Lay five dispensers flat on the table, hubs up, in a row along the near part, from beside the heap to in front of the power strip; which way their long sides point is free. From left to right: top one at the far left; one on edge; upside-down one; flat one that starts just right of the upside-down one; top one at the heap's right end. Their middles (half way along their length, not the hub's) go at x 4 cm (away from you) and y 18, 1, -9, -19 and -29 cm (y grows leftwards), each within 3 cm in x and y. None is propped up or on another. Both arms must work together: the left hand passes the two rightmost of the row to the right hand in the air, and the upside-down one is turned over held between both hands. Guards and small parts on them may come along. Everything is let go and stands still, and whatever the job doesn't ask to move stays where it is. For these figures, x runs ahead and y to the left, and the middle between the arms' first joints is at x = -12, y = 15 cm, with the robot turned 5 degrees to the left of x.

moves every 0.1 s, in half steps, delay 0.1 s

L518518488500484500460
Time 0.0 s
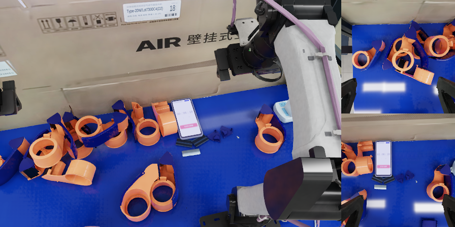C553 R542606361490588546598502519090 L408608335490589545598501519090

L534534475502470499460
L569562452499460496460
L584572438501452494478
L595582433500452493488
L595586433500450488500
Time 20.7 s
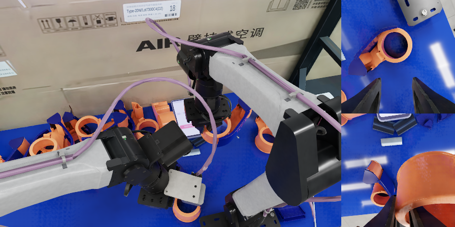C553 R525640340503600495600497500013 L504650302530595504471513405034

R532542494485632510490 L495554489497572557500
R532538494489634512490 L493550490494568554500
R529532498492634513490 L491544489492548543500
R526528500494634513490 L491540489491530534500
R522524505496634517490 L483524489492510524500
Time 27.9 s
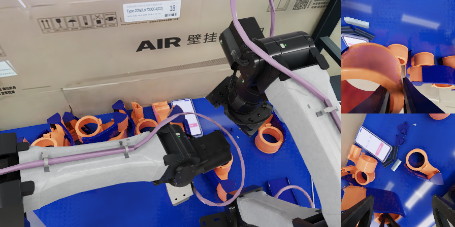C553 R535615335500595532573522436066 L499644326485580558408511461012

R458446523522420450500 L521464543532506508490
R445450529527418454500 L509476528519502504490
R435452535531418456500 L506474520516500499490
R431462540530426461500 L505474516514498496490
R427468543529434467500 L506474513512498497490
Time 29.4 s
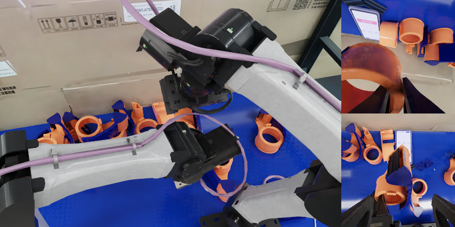C553 R512604340499586551598490518066 L502639333484568572406512467012

R498502504
hold
hold
hold
hold
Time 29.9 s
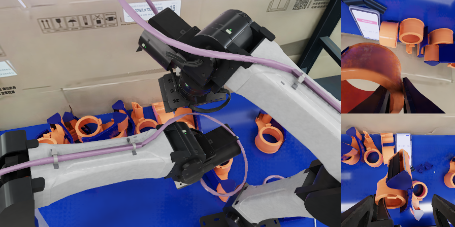C553 R512604341499585552598490517066 L502639333484568572407513466012

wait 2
R490516518506494498500
R481530536512486497500
R481546544509486496500
R483546547509486499500
R496546538504494499500
R503546527501498497500
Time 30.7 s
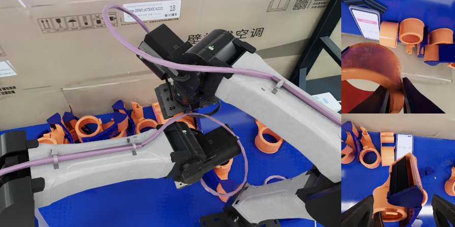C553 R510614345501585553596484524066 L502639333484568572407513466012

R501526516
R497508509
R495496508
R498496504
hold
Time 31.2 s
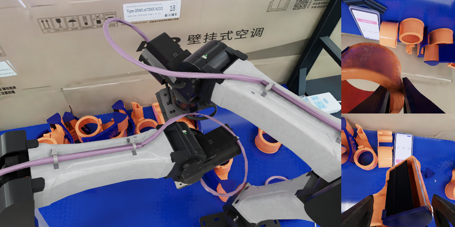C553 R510619347502585553595482525066 L502639333484568571407513466012

hold
hold
hold
hold
hold
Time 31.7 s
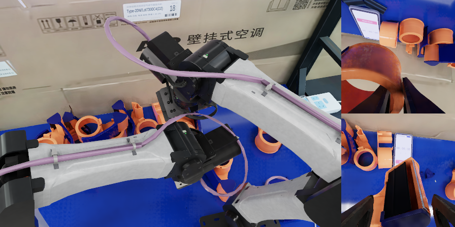C553 R511619348502585553595483524066 L502639333484568571407513466012

hold
hold
hold
R501500502500500500460
R499500503500500500460
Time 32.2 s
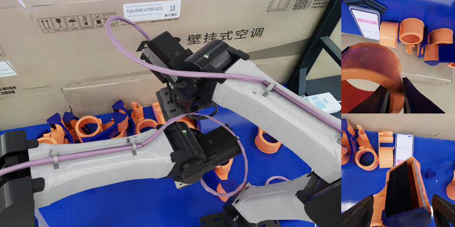C553 R510619348501585553596483524057 L502639333484568571407513466012

R501500502500500500460
R497500499498498501460
R497500499498498501460
R497500499498498501460
hold
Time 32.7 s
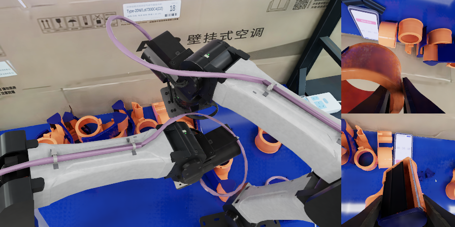C553 R511619348502585553596483524041 L502639333483568571407512466012

hold
L501502502499502498523
L501502502501502497523
L501502502502500499519
L497508499
R502498503 L493514497497500507500
R502498503 L493514497497500507500
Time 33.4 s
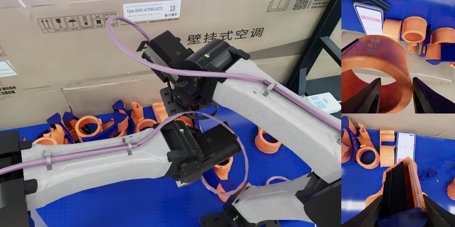C553 R510619347500586552595484526041 L503637333486568572407516467034

R502498503 L490486470497496507500
R502498503 L487458444497490507500
R502498503 L481440431500478488500
R502498503 L472434435505466471500
R532520491487504487490 L422480468504440455500
R562542481473506477490 L387512495503420438500
